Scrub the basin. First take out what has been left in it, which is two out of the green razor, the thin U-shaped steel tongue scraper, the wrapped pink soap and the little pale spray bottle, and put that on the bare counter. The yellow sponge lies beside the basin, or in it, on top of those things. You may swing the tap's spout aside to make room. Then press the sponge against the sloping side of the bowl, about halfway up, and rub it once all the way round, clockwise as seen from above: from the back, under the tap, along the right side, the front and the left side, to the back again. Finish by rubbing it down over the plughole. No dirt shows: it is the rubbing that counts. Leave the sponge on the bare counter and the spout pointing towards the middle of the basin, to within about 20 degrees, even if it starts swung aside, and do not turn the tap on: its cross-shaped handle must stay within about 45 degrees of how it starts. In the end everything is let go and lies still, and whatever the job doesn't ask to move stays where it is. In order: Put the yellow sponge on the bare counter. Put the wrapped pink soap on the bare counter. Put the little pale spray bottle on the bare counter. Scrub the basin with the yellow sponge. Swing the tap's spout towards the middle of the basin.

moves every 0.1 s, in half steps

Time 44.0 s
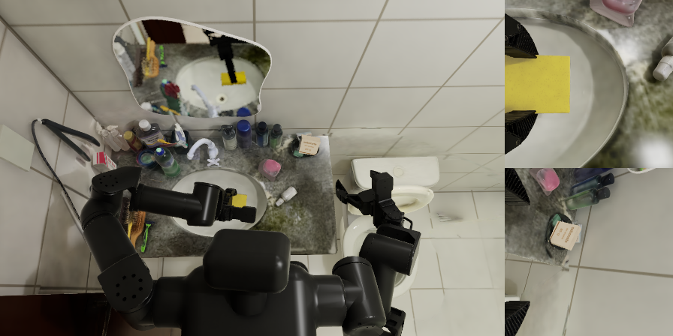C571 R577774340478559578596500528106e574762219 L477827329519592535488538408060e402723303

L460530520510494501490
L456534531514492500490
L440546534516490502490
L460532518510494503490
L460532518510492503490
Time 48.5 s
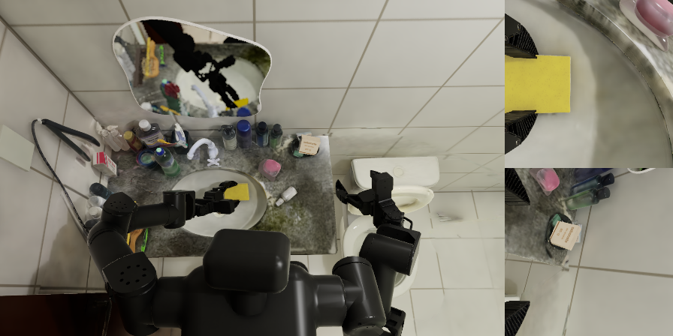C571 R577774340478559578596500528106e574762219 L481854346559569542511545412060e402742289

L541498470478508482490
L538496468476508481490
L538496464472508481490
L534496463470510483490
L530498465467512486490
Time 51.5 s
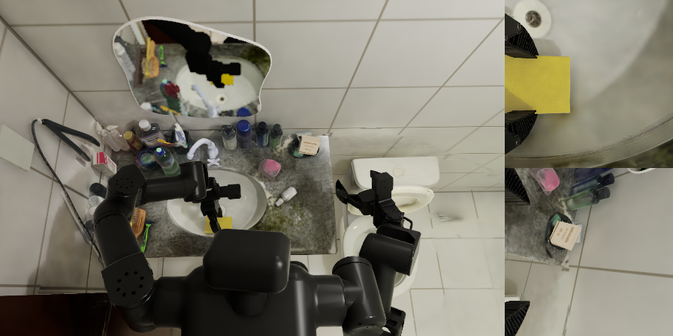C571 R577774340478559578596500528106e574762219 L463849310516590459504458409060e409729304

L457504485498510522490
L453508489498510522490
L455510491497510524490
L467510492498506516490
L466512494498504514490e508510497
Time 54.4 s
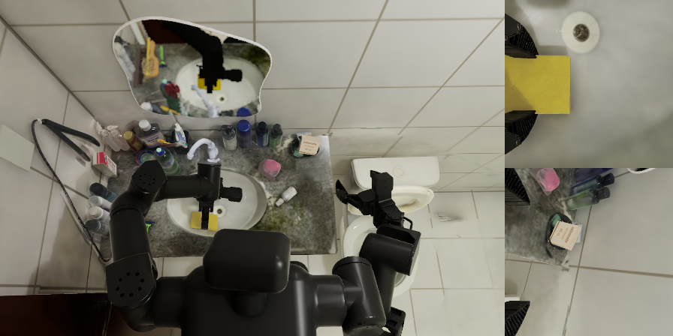C571 R577774340478559578596500528106e574762219 L447853315483591461506462408060e421731307

L460508520504502519490
L457508524506502519490
L461508522510502517490
L463506522512502517490
L463504526518504516490
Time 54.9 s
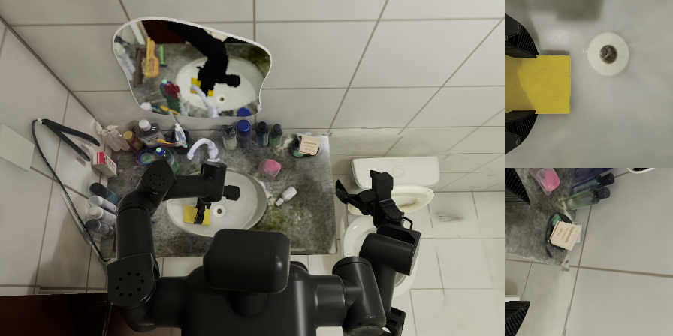C571 R577774340478559578596500528106e574762219 L439854322469590470509471405060e425732308

L463502528525506515490
L469498525527510513490e475514485
L469498527531512511490e470518481
L480500522530510505490
L481498526532512501490
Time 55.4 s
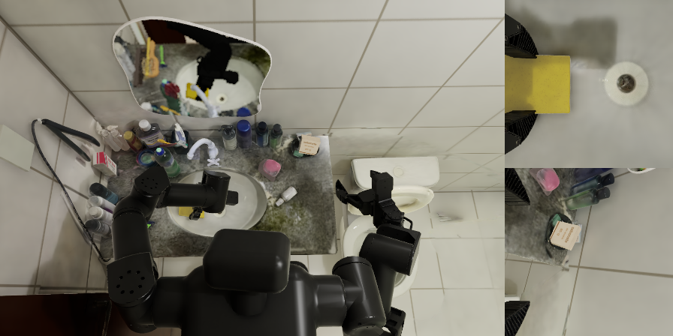C571 R577774340478559578596500528106e574762219 L434853329461592498500498400060e421735305

L487498531534512500490
L489498531532512497490
L495500532531512493490
L499500530531510491490
L505502529532508487490
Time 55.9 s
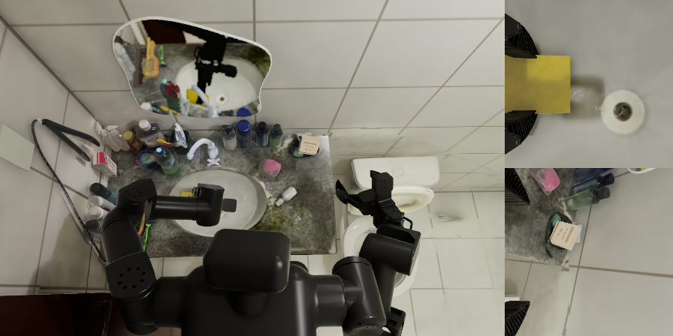C571 R577774340478559578596500528106e574762219 L436854337469591528490526404060e411739298

L511500531532506485490
L517500532530504483490
L522500535528504481490
L523500529524504480490
L527500527520504480490
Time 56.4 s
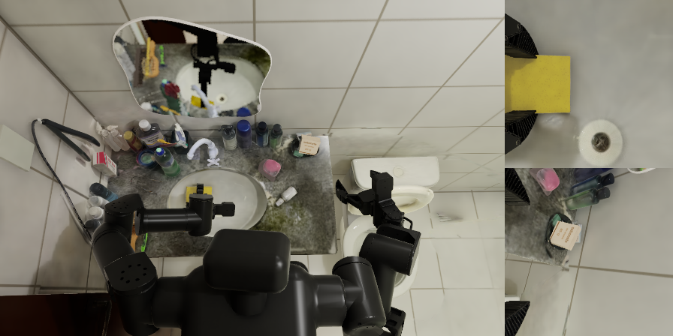C571 R577774340478559578596500528106e574762219 L442854344485585550492550414060e404743289

L527496525516504480490e481500486
L529494527516504480490
L529492527512504481490
L531494526510504481490
L529494525510506481490
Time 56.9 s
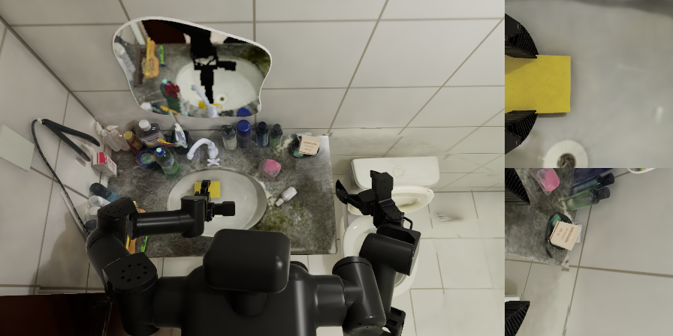C571 R577774340478559578596500528106e574762219 L450853349503580559498559420060e400743286

L530494521508506481490
L532494518506506481490
L536494518506508481490
L535496516506508483490
L535496514504508482490
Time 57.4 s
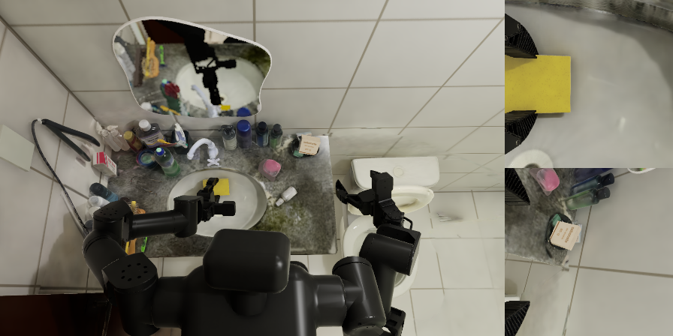C571 R577774340478559578596500528106e574762219 L460853351521576561503562422060e398743284

L533500510502506480490
L532502505500504478490
L528510497496502479490
L529514491492500481490
L524518484487500489490
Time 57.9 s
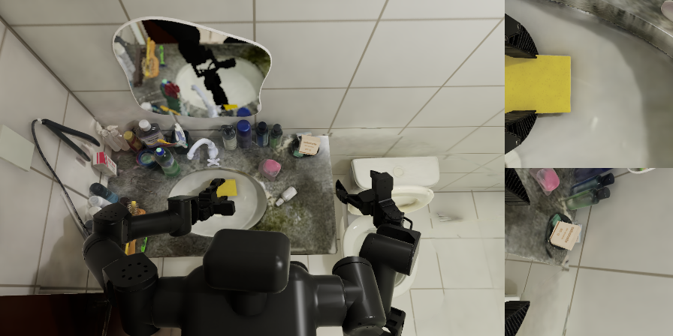C571 R577774340478559578596500528106e574762219 L467855351534573559511559420060e398744282

L525520475485502492490e505512490
L526518461481504490490e499508488
L521516452477506487490
L509514457477506489490
L504516464477506491490
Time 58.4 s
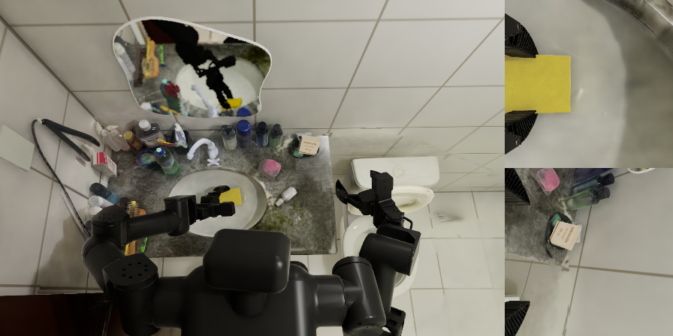C571 R577774340478559578596500528106e574762219 L472859341544579543512542410061e397744281

L501514470472506497490
L497512470470508501490
L497508472469508507490
L493508473469508511490
L493506475469508511490
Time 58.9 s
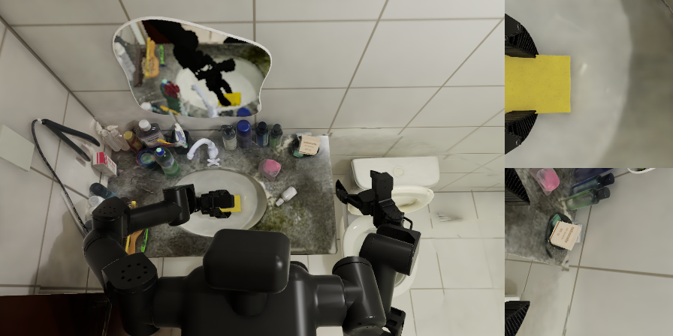C571 R577774340478559578596500528106e574762219 L471861334543589516505515401061e399742286

L489506475466508512490
L482508476468506517490
L478508478470504517490e528502519
L472508481476502518490e523504515
L471506485484500516490
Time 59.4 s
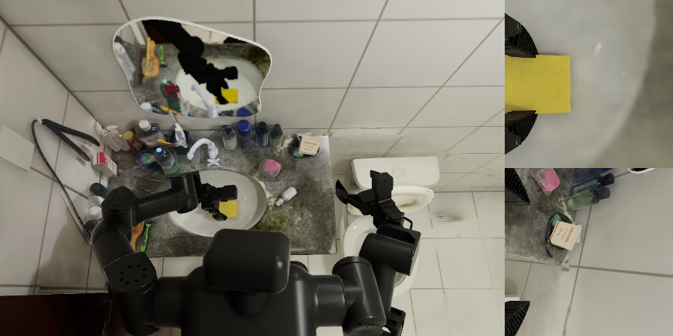C571 R577774340478559578596500528106e574762219 L467862329531595491501491400061e405741292

L473506489488502515490
L481506492491502509490
L482506496497500510490
L480504498499498510490
L482504498499500510490
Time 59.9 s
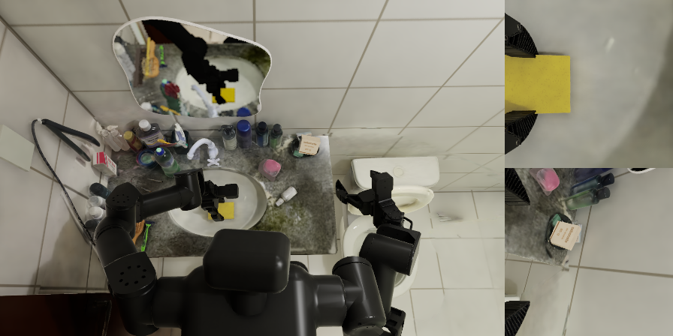C571 R577774340478559578596500528106e574762219 L464862327524596486501486401061e407740294

L480506498499500510490
L480506498501500510490
L480504498501500510490
L482504498499500508490
L488504499
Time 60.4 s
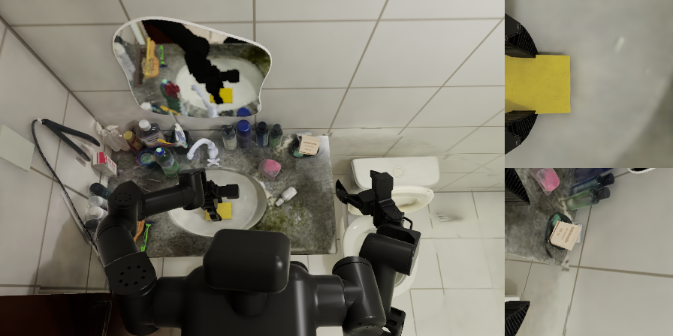C571 R577774340478559578596500528106e574762219 L462862327518597486502486401060e408740295

L490504499
L490504499
L492504499
L500500500500500500490
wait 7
L509474495500502500490
L519446492502504500490
L535416490502508496490
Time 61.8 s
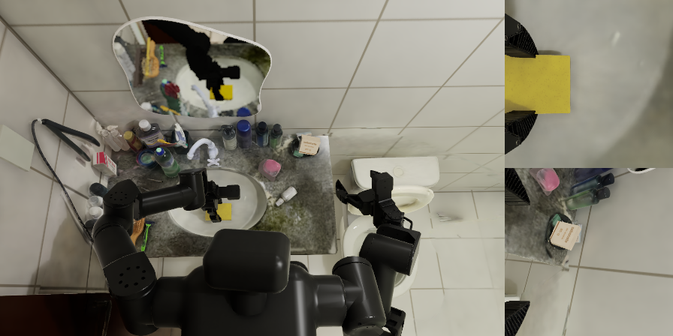C571 R577774340478559578596500528106e574762219 L463856325516598486500486401060e405737296

L543398491504510496490
L545392493504510496490
L547390491505510494490
L551394489504512496490e489476509
L556398486506512497490e501482512
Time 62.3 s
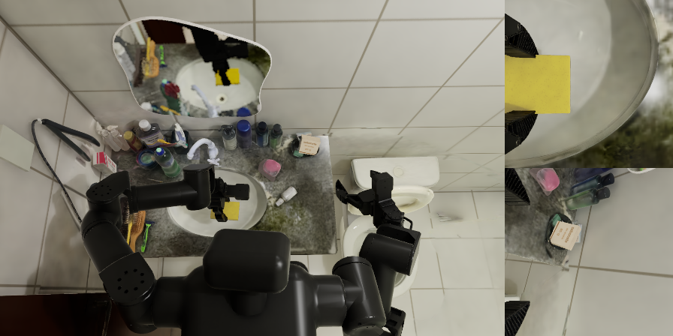C571 R577774340478559578596500528106e574762219 L472831321516598487492488401060e401729299

L577412480507514495490
L585424475507516495490
L587448475507516495490
L579470478504514496490
L573482478502514496490
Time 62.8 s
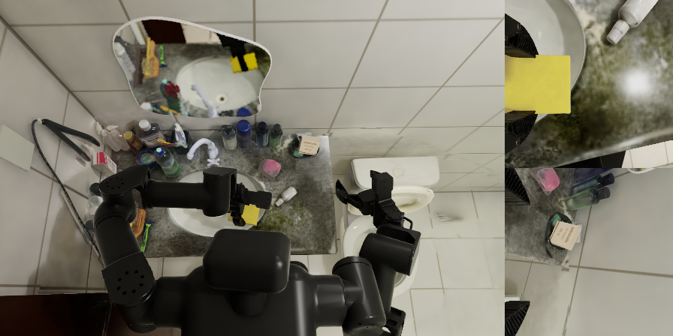C571 R577774340478559578596500528106e574762219 L491818315518598489479493402060e411729304

L573488478504512496490
L571494479504512498490
L573498476504512496490
L571498477504512498490
L569500473502512498490
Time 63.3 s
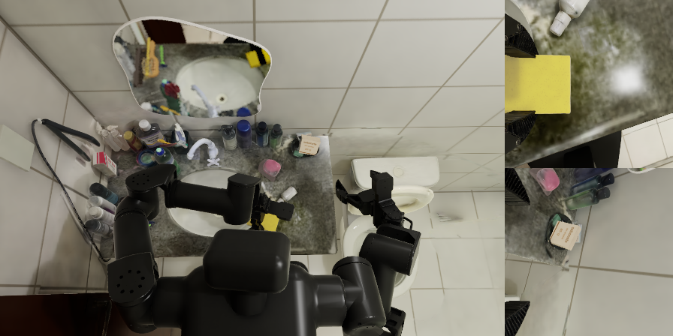C571 R577774340478559578596500528106e574762219 L509817309518598491469497405060e426732308

L571500477504512498490
L567510477504510498490
L569518477502510498490
L546518483502508498490
L521528492
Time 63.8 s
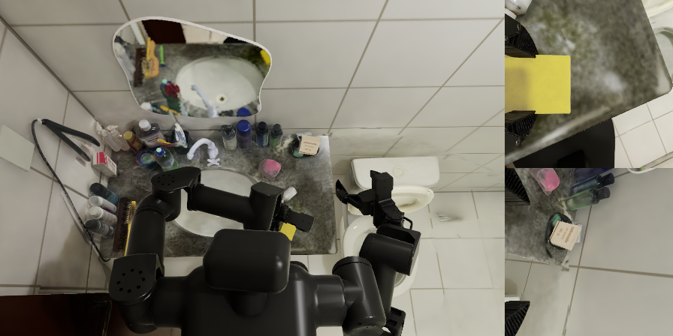C571 R577774340478559578596500528106e574762219 L523820304519598492461500408060e439735308

L506542499
L500540498
L500530498
L504514500500500500520
L504504500500500500520
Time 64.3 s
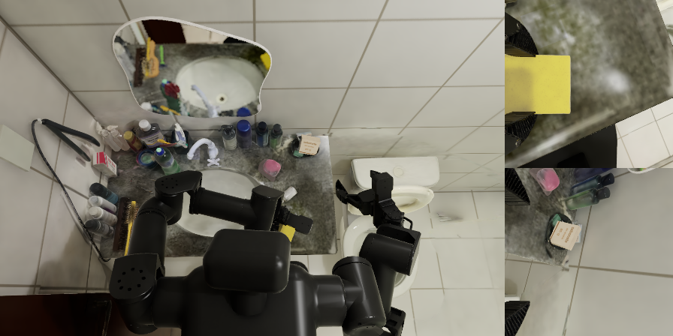C571 R577774340478559578596500528106e574762219 L523827304519598492461500408068e440737306

L504498500500500500517
L502498500500500500507
hold
hold
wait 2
L500480502
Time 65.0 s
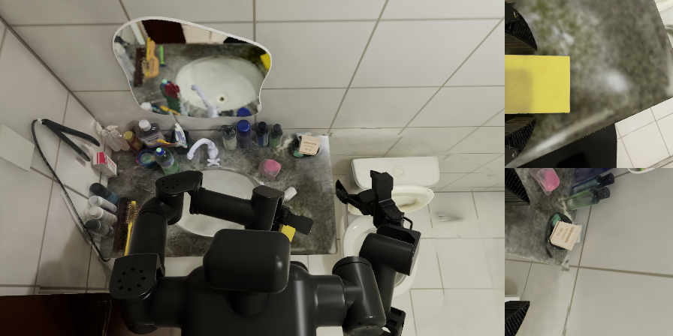C571 R577774340478559578596500528106e574762219 L523826304519598492461500408079e440737306

L498460502
L497438506
L495428506
L497452506
L502482504
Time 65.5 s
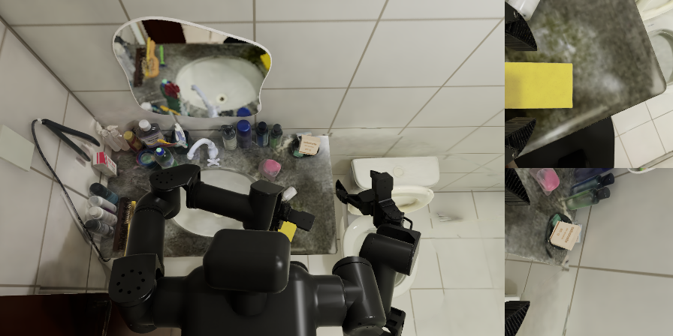C571 R577774340478559578596500528106e574762219 L523814304519598492461500408079e438732309

hold
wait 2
L477496510504500500500
L457492522508498501500
L440490532512496503489
L438488534512494503489
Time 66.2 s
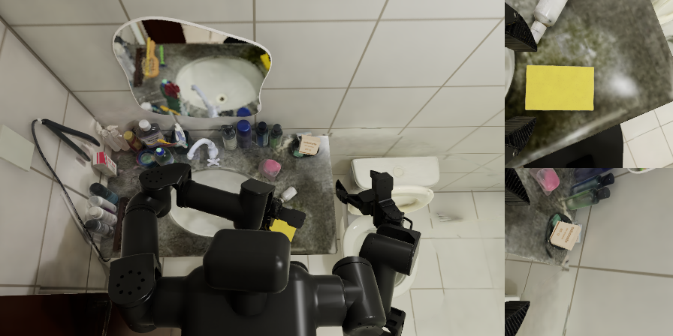C571 R577774340478559578596500528106e574762219 L514813309518598498463505407075e431731309

L447488528510496503491
L446488530512496501487
L442488534514496502490
L434488533512496503492
L459490522508498503500e470474503
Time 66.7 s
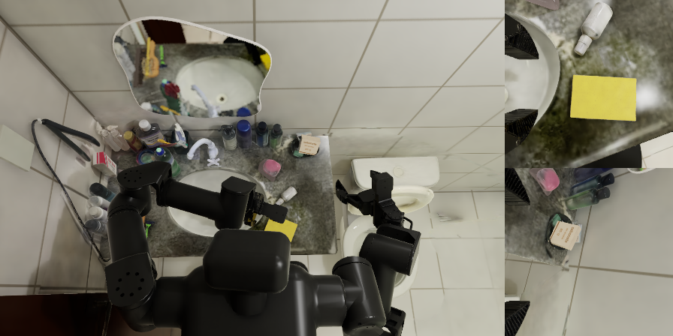C571 R577774340478559578596500528106e574762219 L499810316515599508467512406060e419727309

L459490524510496503490
L446488530512496501490
L432488535512496503493
L457492522508498503500
L459490524510498501490
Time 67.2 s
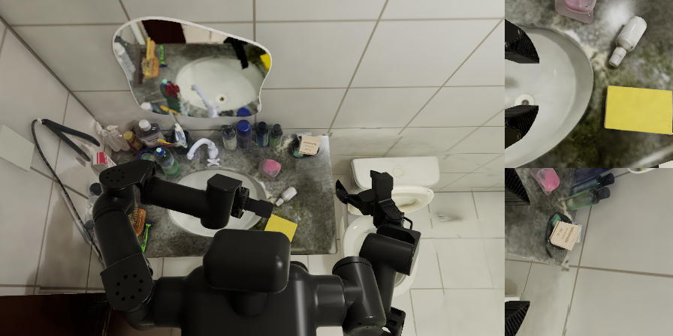C571 R577774340478559578596500528106e574762219 L487808323513598516470519407050e410721308

L447490528512496501490
L434488535512494503492e453462489
L460492520508498503500e472468497
L457488526510498503490
L447488526510496501491
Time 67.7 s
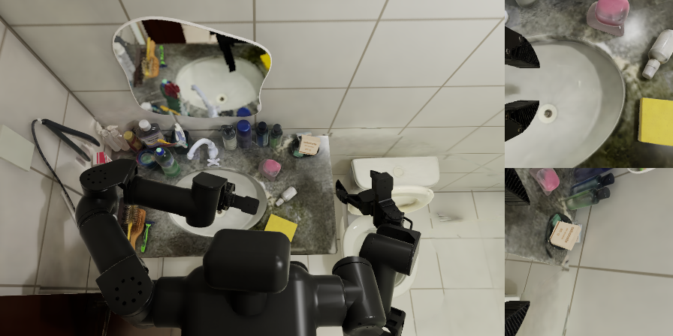C571 R577774340478559578596500528106e574762219 L474805330510596525473527408037e401715305

L434488535512494503493
L457492522508498503500
L459492522510498503489
L447488528512496501490
L434488533512496503493
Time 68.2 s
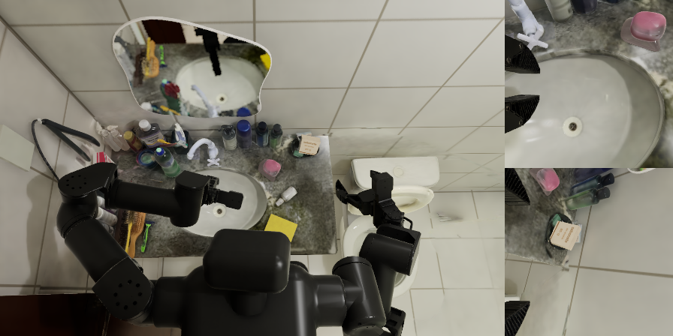C571 R577774340478559578596500528106e574762219 L461803337507594534475535410025e391709300

L457490522508498503500
L457490522508496503490
L449488529512496501490
L434488535514496503492
L458494520508498503500e480476482
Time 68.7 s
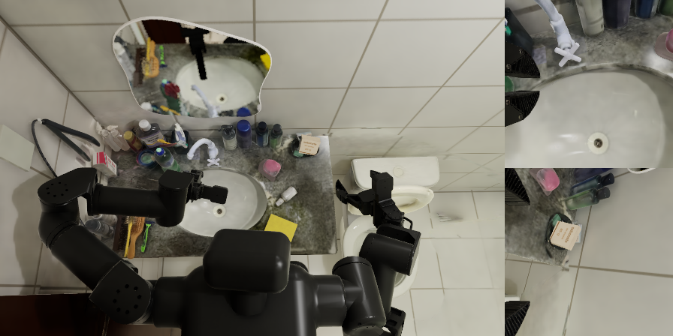C571 R577774340478559578596500528106e574762219 L448800344503590542477542412015e384704294

L458492520508496501492
L444488530510496501493
L430486537512494503495
L455492523508496503500
L465488528508496503494
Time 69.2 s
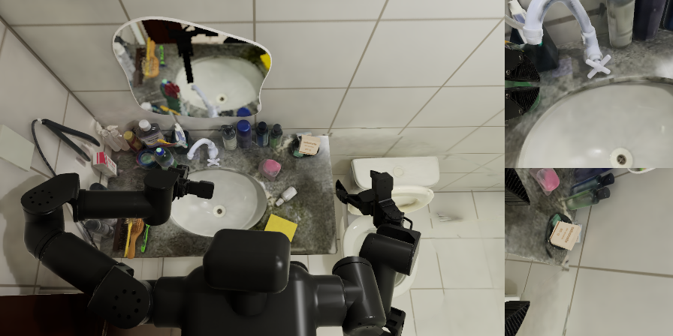C571 R577774340478559578596500528106e574762219 L436798351501587549479548415004e378699288

L463480546510496503495
L465482541508496503500
L486480539
L501478544
L520476540
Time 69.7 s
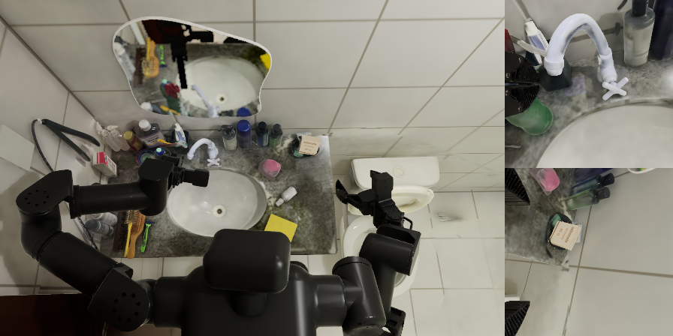C571 R577774340478559578596500528106e574762219 L432793361498585552480551416000e379697288

L534480522
L546492499
L550498485
L560502480
L562500485
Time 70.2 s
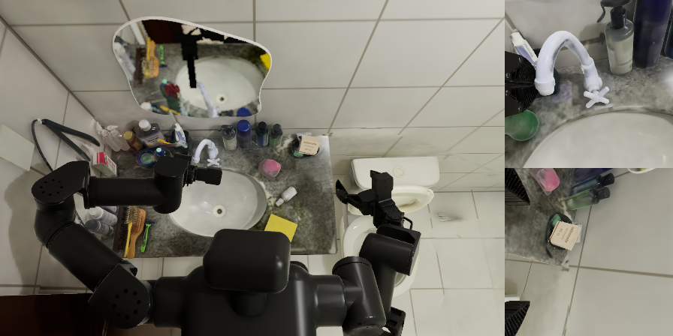C571 R577774340478559578596500528106e574762219 L442791360497585553481551416000e385699295

L559500494
L558500502
L520498484500502498514
L488494462500502498507
L478502439496500500526
